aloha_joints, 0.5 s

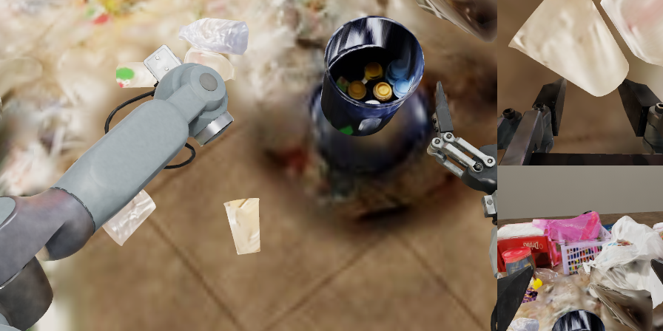R joints -107 69 25 143 13 -9 16, 398 -199 505, 99 5 -9, 5 -100 0, 101. L joints 22 -73 42 -50 -120 6 -46, 569 117 23, 34 -1 -94, 56 -80 21, 45. Camera 109 60 1192, 29 -1 -96, -5 -100 0
[0.383, -1.275, 0.737, -0.873, -2.086, 0.098, -0.794, 0.44, -1.869, 1.209, 0.442, 2.490, 0.227, -0.157, 0.277, 1.00]

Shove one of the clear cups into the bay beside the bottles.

[0.384, -1.258, 0.681, -0.812, -2.028, 0.124, -0.706, 0.43, -1.869, 1.209, 0.442, 2.490, 0.227, -0.157, 0.277, 1.00]
